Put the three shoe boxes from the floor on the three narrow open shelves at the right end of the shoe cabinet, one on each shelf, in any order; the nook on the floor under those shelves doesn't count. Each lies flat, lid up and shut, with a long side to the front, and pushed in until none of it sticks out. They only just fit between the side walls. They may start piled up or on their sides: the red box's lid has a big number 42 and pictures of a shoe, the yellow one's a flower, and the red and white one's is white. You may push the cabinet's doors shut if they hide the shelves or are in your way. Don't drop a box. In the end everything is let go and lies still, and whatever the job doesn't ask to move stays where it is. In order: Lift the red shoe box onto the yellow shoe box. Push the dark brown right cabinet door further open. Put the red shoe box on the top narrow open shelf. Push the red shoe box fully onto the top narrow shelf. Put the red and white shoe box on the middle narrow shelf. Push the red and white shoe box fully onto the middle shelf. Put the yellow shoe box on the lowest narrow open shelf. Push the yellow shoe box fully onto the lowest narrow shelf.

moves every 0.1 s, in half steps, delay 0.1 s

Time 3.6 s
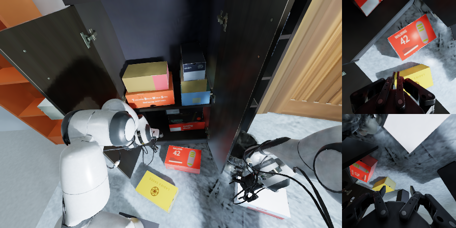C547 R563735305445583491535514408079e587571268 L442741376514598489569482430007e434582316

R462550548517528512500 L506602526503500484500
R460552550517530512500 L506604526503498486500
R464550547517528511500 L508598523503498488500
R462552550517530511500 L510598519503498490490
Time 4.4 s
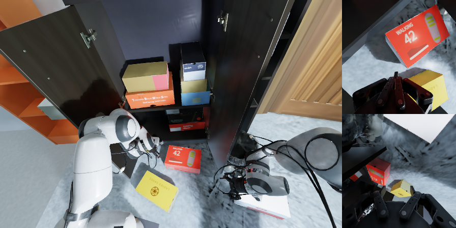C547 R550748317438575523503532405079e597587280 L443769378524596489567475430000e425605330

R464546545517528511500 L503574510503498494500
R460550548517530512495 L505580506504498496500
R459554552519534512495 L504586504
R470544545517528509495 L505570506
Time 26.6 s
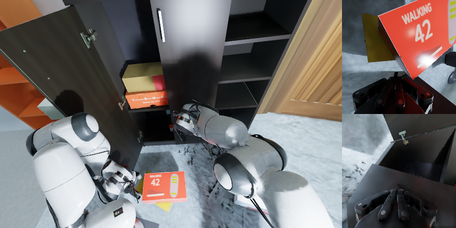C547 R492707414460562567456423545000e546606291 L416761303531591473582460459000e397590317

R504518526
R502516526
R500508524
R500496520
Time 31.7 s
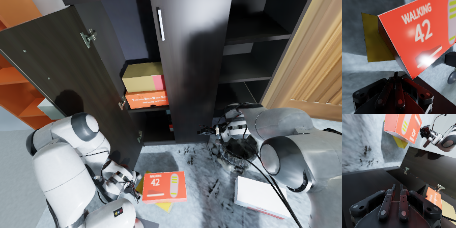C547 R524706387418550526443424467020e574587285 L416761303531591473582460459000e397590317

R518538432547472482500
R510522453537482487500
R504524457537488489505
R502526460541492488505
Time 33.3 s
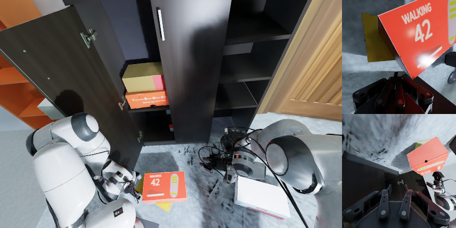C547 R524731348422549539447481417045e576586284 L416761303531591473582460459000e397590317

R501554470537498489500
R503558466539498486500
R505562463543498486500
R507556471537498487500e519556532
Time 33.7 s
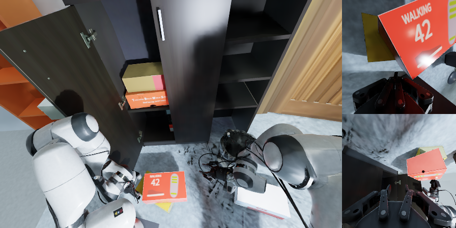C547 R522738339423544545450501413049e578591288 L416761303531591473582460459000e397590317

R509562465539498484508
R509566463541498484508
R509560469537500487507
R509566463539500484505
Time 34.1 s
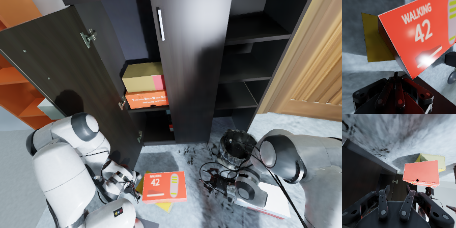C547 R522744331423540549453516413057e580598291 L416761303531591473582460459000e397590317

R508572459543500482505
R509564465537500483500
R506570459539500482500
R506574455541500482500
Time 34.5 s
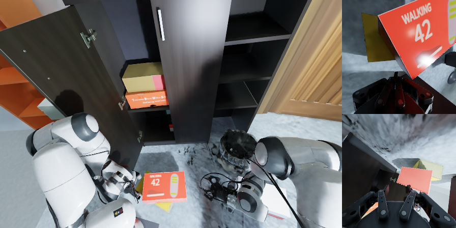C547 R521750322423535553457533416062e581608296 L416761303531591473582460459000e397590317

R507568465537500483500
R494572460535500483508
R480574462535500483508
R471572465533500483507
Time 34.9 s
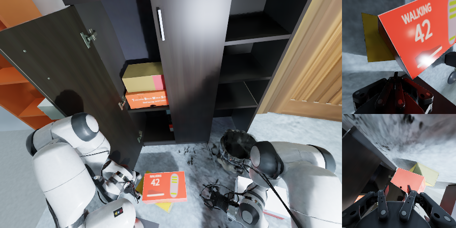C547 R519756313423529557461549422066e582620299 L416761303531591473582460459000e397590317

R455568468527500484500
R442562475521500486500
R436554482517498486500
R451544492513498489500
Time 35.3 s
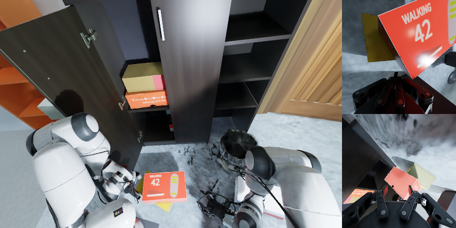C547 R513761306424525560463558428070e581631300 L416761303531591473582460459000e397590317

R460538500511500489500e476540502
R468534505509502489500
R472532507507502489500
R474532504507502489500
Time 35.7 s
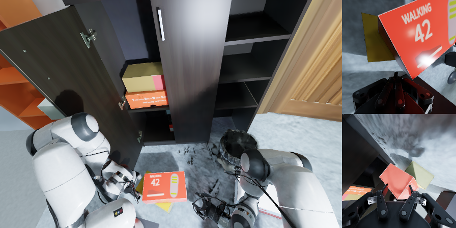C547 R505762304423524560464561429070e578635301 L416761303531591473582460459000e397590317

R478534502505502489500
R480536502505502489500
R480538502505502489500
R480538502505502489500
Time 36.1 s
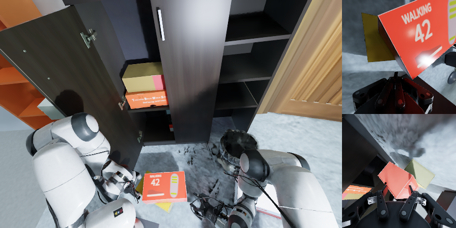C547 R503762303423523560463561430070e577636301 L416761303531591473582460459000e397590317

R480536502505502489500
R486536503505500489500
R492534505505500488500
R497534508505502488500
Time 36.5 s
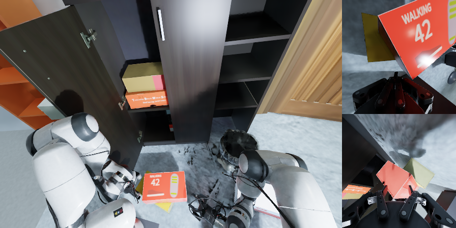C547 R500763302423523560463561430070e576637301 L416761303531591473582460459000e397590317

R499534508505502488500
R497534508503502490500
R497532506503502490500
R494530505503500492500
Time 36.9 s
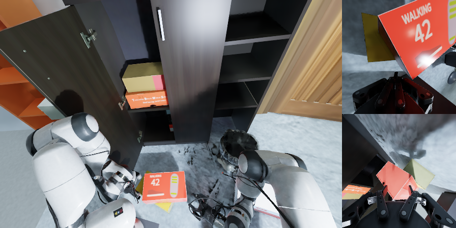C547 R500764303424524561464562431070e576637301 L416761303531591473582460459000e397590317

R496522500501500494500
R498514500
R500504500
R502498502
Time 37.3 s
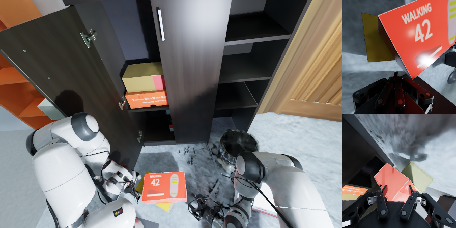C547 R499767303425526561466564431070e574639301 L416761303531591473582460459000e397590317

R502496502
R502496502
R502496502
R502496502
R502496502
R502496502
R502496502
R502496502
R502496502
R502496502
R502496502
R502496502
R502496502
R502496500
R502496498
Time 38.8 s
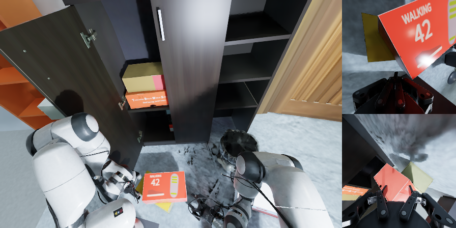C547 R500767303425526561466564431070e575639301 L416761303531591473582460459000e397590317

R500496498
R500496496
R500496496
hold
hold
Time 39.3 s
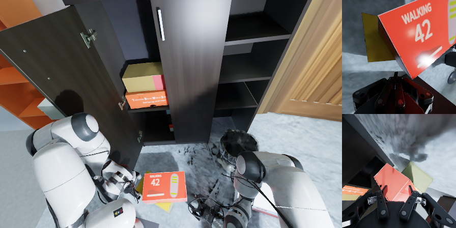C547 R500767303425526561466564431070e575639301 L416761303531591473582460459000e397590317

hold
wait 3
R493502507 L504500500
R483502512 L508500501
R470504523 L518500502500502502500
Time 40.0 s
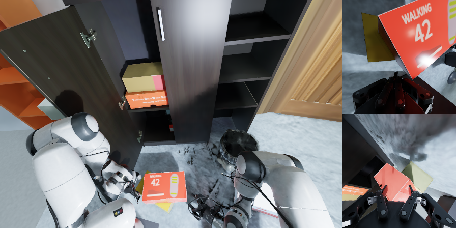C547 R499766303425526561466564431070e575639301 L416761303531591473582460459000e397590317

R459506532 L528502501
R453510532 L536502503
R452512528 L538504503500500504500
R451510512502494500500 L544504500500498502500
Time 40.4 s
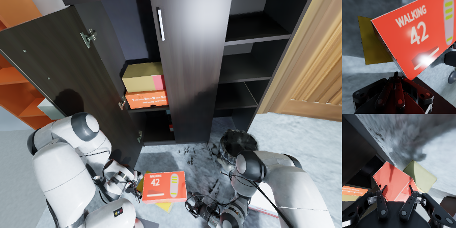C547 R495766307426526562465564431070e574638301 L419761304531591474581460457000e397590317

R449510497502490502500 L548504496498498498500
R444508485502486502500 L554506493493496493500
R431504474504482504500 L569504490491496487500
R425496469504480504500 L573500489491496485500
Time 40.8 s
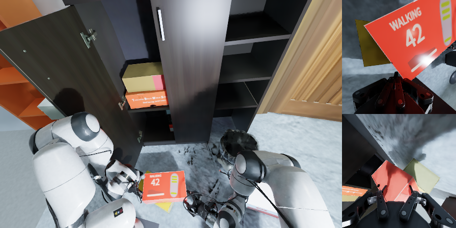C547 R492765308426526562465564431070e573637301 L421760304530592474581461455000e398590317

R419488465505478506500 L579494489491496485500
R419470465507478505500 L577480489491496485500
R417454465507478507500 L577466489491496485500
R418430463507478507500 L573440489491496485500
R418408461507478507500 L571418489491498485500
R418416461507480505500 L571428489489498485500
R420432463505480506500 L573444487489500487500
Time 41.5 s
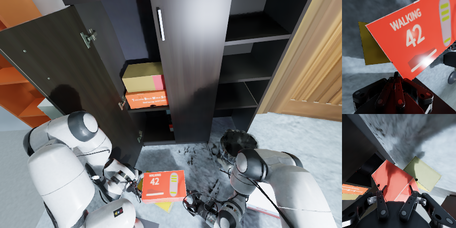C547 R492760308425525561466564431070e573634301 L421755304531592475581461457000e400585314

R423452465505482506500 L575466485489502489500
R423468467505482506500 L579484481487502487500
R423476469505482508500 L579492481487502487500
R423478471505484508500 L577496483487502487500
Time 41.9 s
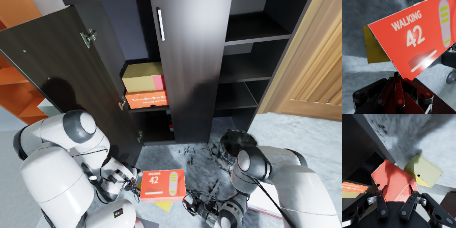C547 R492756307424526560467564431070e573628301 L420750305531592476581462457000e403579310

R423478471505484508500 L577496483487502487500
R423478471505484508500 L577496483487502487500
R428470478505482508500 L582488493487502487500
R434464486505482508500 L588480500487502487500
R448444507505482508500 L600460523487502489500
R460426524505482508500 L612442542487502489500
R474406541505480508500 L624422563489504491500
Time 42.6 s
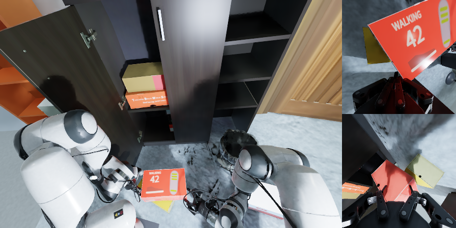C547 R494754311425526561466564431070e575624300 L423748308531592476582461458000e408575307

R482390550507478507500 L629410575489504491500
R466406527507476507500 L613428552489504491500
R466404525507474507500 L611426554489504493500
R464404525505474508500 L612424558489504493500
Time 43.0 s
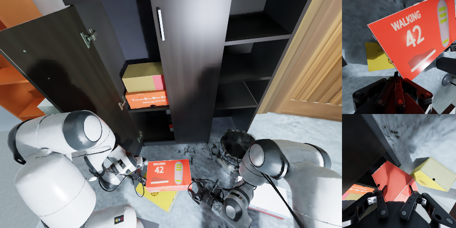C547 R502745322427527562465564432070e579613297 L431738318531592476582462457000e417568300

R471398537505474510500 L619416572489502495500
R478390546505474510500 L626406585491502495500
R462412526505474510500 L610428562491504495500
R464408523505476508500 L612424562493504495500
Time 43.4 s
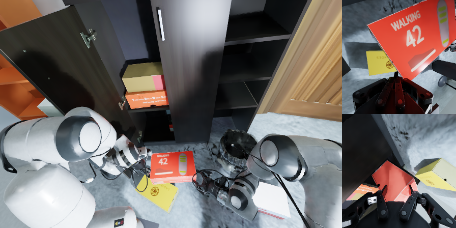C547 R511735332426527562466564432070e582600292 L440728328531592476582461457000e422563292

R464406523505476508500 L614420564493504495500
R474396528503478508500 L625406571495502494500
R461412516503478508500 L614424556497502494500
R465406517505478506500 L620416557500504496500
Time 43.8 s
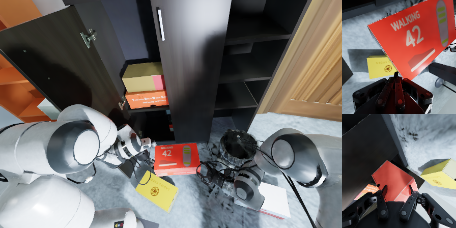C547 R518725341426527562465564432070e583590286 L447718337532592477581461457000e425560286

R469398515504478504500 L623408553502504496500
R476386520503478506500 L634392560503504494500
R463408507503478506500 L619412545501504494500
R465400507504480504500 L622404543503504494500
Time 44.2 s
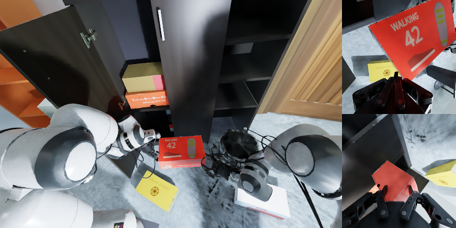C547 R527714348427527563465564432070e584580278 L456707345532593481581462455000e427557279

R466394505502480504500 L626398541505506493500
R453416496502478504500 L613418532503504494500
R462402499502480504500 L621404533507504493500
R468392499504482502500 L629392532509506491500
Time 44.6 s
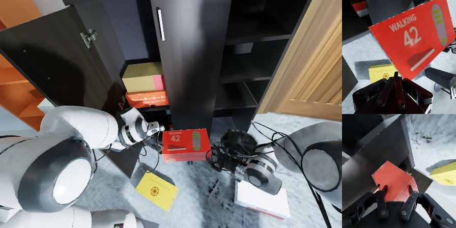C547 R534702352429528565464564432070e583571269 L463696350533593485580464451000e429555271

R455410494502480504500 L619410523505504491500
R463398493504482502500 L626394521509504489500
R467386493502484502500 L632384520513504489500
R457408490502482502500 L622404515509504489500
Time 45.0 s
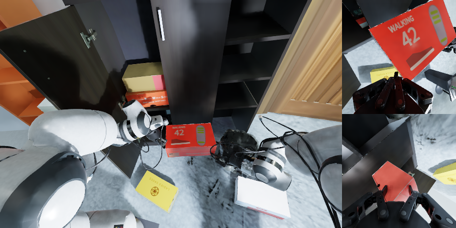C547 R541690355432529567463564433070e581564258 L470683355532594492578469446000e431554263

R465394489502484502500 L629388510511504487500
R449420487504480502500 L615416506507502485500
R459406488502482502500 L625398505511504483500
R467390487502484502500 L635382504514506483500
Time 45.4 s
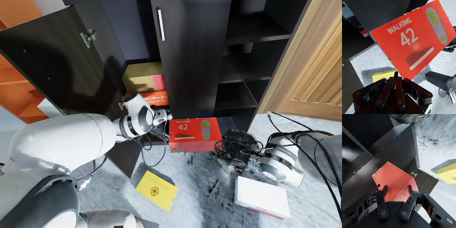C547 R547680355434531568462565434070e578559248 L476674356532595498577472443000e432554255

R459406488502484502500 L627398501511504483500
R465390489504486500500 L634382498512506483500
R449416487504482502500 L616408493507504483500
R457400488502484502500 L626394495510506481500e485502471
